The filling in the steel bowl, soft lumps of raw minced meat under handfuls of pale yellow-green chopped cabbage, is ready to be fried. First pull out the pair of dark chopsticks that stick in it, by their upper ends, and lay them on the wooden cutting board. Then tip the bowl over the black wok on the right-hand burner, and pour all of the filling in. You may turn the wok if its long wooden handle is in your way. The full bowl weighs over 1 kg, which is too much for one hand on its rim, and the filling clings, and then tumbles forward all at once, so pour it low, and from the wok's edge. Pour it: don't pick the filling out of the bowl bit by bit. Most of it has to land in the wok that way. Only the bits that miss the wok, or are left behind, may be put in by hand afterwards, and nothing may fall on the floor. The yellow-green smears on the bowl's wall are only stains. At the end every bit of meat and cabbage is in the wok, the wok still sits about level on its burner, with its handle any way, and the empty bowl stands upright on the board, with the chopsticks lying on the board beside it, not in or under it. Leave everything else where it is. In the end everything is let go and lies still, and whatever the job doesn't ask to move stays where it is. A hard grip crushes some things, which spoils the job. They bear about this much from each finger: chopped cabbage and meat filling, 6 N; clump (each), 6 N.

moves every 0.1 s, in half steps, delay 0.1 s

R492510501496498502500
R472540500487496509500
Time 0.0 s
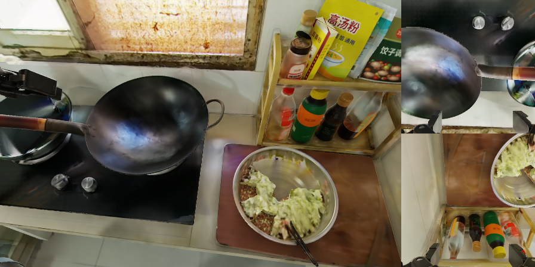C555 R602584312506588546401499513087 L419582336506587549401501510088

R438584499471492519500
R399634491450486526500
R357676474430480528500
R325704447412472526500
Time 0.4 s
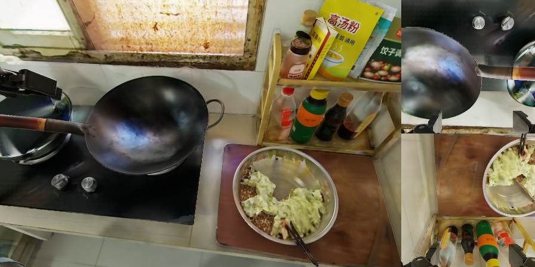C555 R595593312498593537401494510087 L419582336506587549401501510088

R357664450427476518500
R347668423416470509500
R348662395411466498500
R346662369402458486500
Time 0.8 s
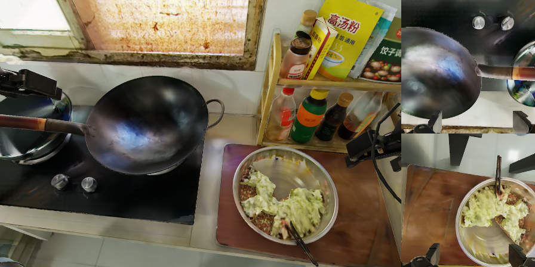C555 R576615306487599504401487503087 L419582336506587549401501510088

R382624388422464485500
R399610380426462476500
R420590382433462472500
R434576389441462471500
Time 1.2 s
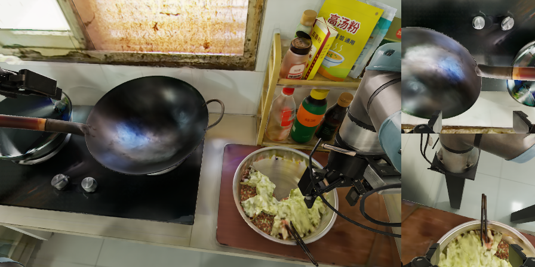C555 R560631292495594467401491491087 L419582336506587549401501510088

R452558408454468474500
R470538436468478481500
R485522461481486488500
R492512481492492495500
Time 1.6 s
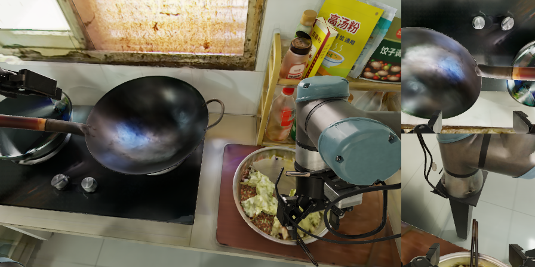C555 R554639280511585448402499478087 L419582336506587549401501510088

R497506490496496496500
R498502496
hold
hold
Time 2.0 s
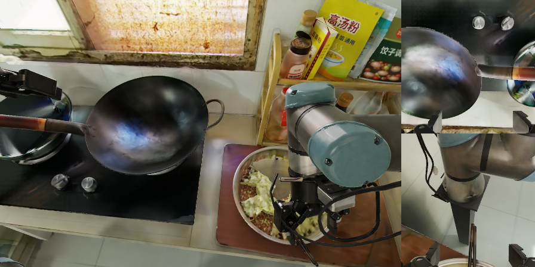C555 R553640278513584447403500476087 L419582336506587549401501510088

hold
hold
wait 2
R502510496500502502460
R503520488500502502460
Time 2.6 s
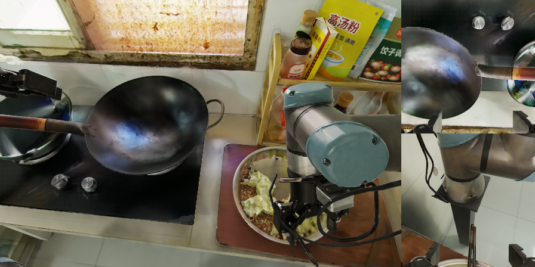C555 R553640278513583447403500476087 L419582336506587549401501510088

R504530482500504502460
R504530480
R504532478500504500460
R504534478500504500473
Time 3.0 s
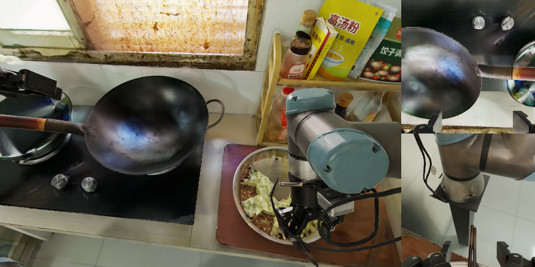C555 R553643277512584446403500477054 L419582336506587549401501510088

R504538476500504500487
R504534478500502500488
R504536478500502500495
R504536476
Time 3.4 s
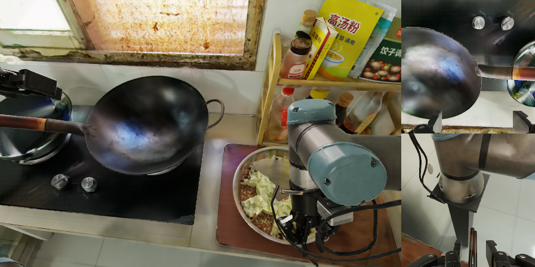C555 R554647274512583446402500479034 L419582336506587549401501510088

R504538476500504500500
R504534478
R503524484500504500465
R501516488500502500465
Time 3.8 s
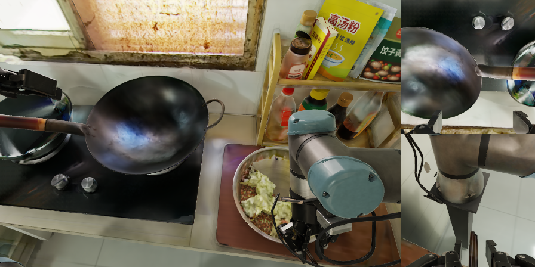C555 R554651271511583446402500480034 L419582336506587549401501510088

R501508494500502500465
R500504496
R500502498500500500476
R500502498500500500489
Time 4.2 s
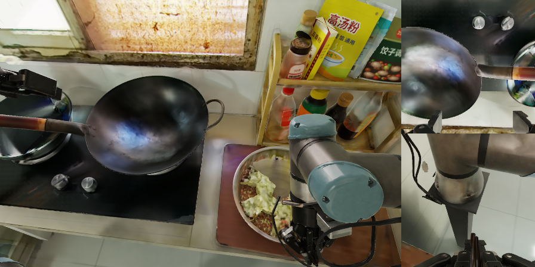C555 R554652271511583446402500481010 L419582336506587549401501510088

R500502498500500500489
R500502498502500500489
hold
hold
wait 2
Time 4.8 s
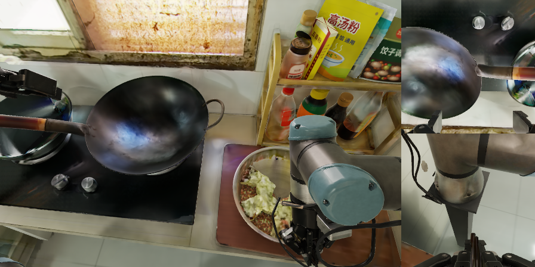C555 R554653270511584447402500481010 L419582336506587549401501510088

R501490490
R504480482
R507466467
R508456457
R511438445
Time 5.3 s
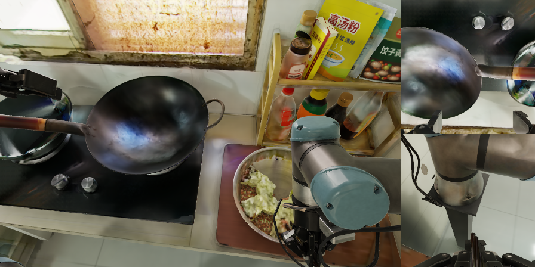C555 R555651268511584447402500481010 L419582336506587549401501510088

R513424437
R514408435
R515396437
R513386441
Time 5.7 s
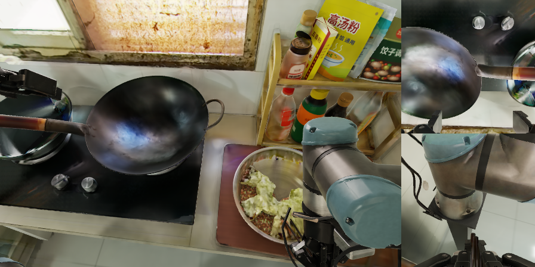C555 R556641260511584446402500481010 L419582336506587549401501510088

R513380443
R508408457
R506436471
R503462484
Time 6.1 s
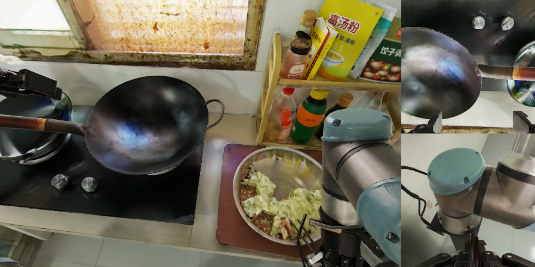C555 R558629254511584446402500481010 L419582336506587549401501510088

R503480494
R502490498
R502494500
hold
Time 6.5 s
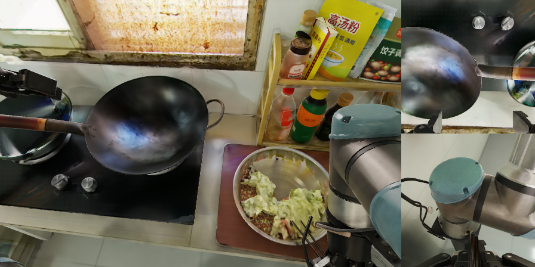C555 R558626253511584447402500481010 L419582336506587549401501510088

hold
hold
R500504502
R500504502
hold
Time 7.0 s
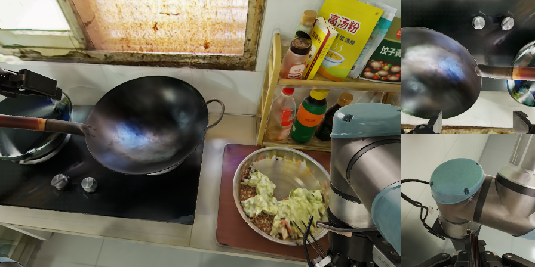C555 R558625253511584447402500481010 L419582336506587549401501510088

hold
hold
hold
hold
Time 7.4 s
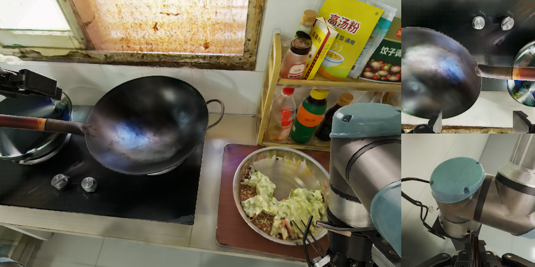C555 R558626253511584447402500481010 L419582336506587549401501510088

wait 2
R500502504
R508512519506502505490
R518528543515506511490
R534546569525508516490
R554560596538510519490
R578570616548512518490
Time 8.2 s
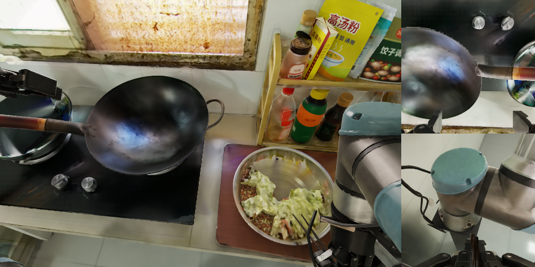C555 R560629257507587451402497482010 L419582336506587549401501510088

R606572629558512515490
R632570633563510509490
R657564627566508500490
R674554613564506493490
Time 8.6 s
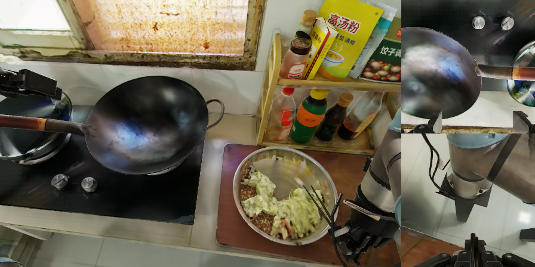C555 R571638272498596471401494486010 L419582336506587549401501510088

R685542592561504485490
R683530571554502477490
R671518549546502474490
R645510532536502475490
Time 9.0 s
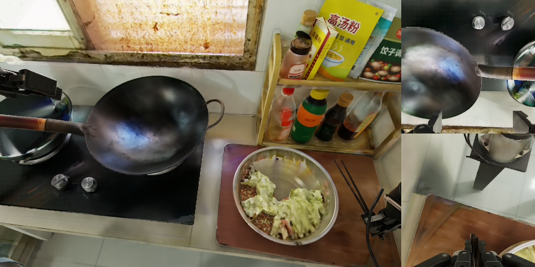C555 R592644285502600496401501488010 L419582336506587549401501510088

R610504519526502480490
R571500510517500486490
R543500504509500491490
R522498502504500496490
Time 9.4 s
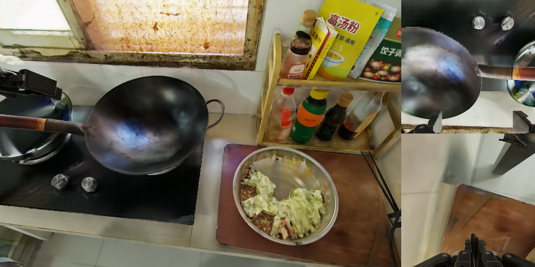C555 R606645288510599509401511489010 L419582336506587549401501510088

R510498501
R504498502
hold
R502510502 L500500500500500500460
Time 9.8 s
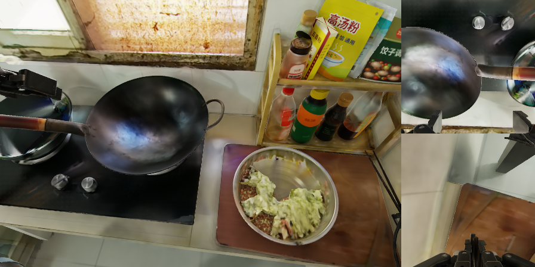C555 R608645288512599510401513489010 L419582336506587549401501510088

R502522504 L500500500500500500460
R501534506498500498490 L500500500500500500460
R499544508
R499548508496500500490 L500500500500500500460
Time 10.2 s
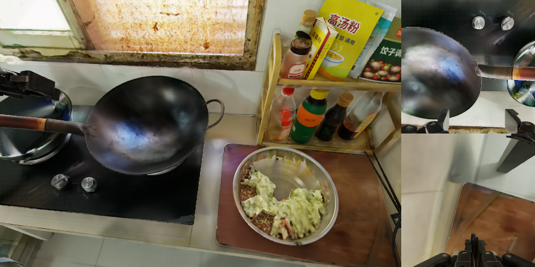C555 R609647288512599509401513489010 L419582336506587549401501510064

R499548508 L500500500500500500473
R499550508494500501490 L500500500500500500482
R499548508 L500500500500500500482
R499548508
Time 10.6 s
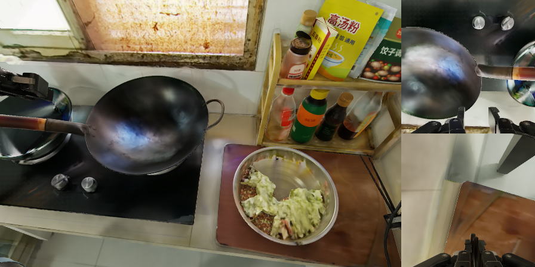C555 R609653289512599508401513489010 L419582336506587549401501510032

R499548508496500500490
R499550506496502500490
R499550506496502500490
R499550506494502499490
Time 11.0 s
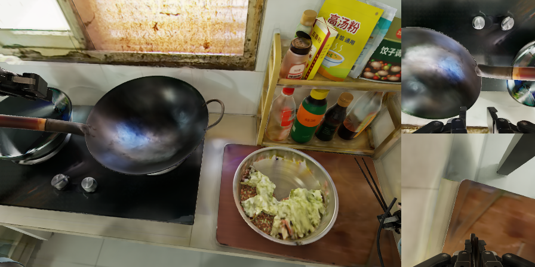C555 R609658290512599506401513489010 L419582336506587549401501510030

R499550508
R499550508
R497548508496500500490
R497536506
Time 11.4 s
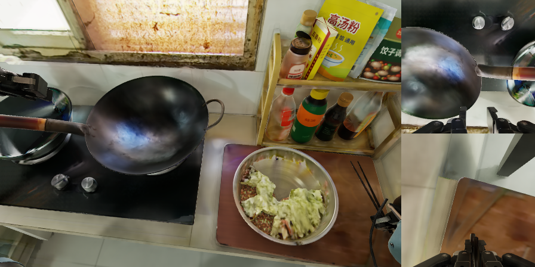C555 R609665292513599504401513490010 L419582336506587549401501510030

R496534504
R498532502
R498532502
R498532500
